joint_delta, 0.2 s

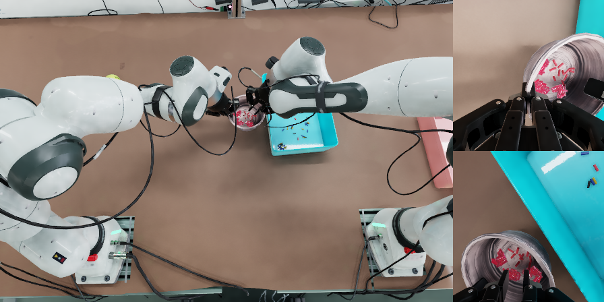R joints 34 20 11 -119 23 150 55, 423 -42 136, -3 34 -94, -51 -81 -28, 22. L joints -33 21 -13 -124 -24 158 -28, 418 47 113, 2 -35 -94, 6 -93 35, 6. Camera -20 55 1069, 30 1 -96, -3 -100 -2

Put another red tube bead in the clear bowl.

R504408472461417409490494 L500500500500500500500494
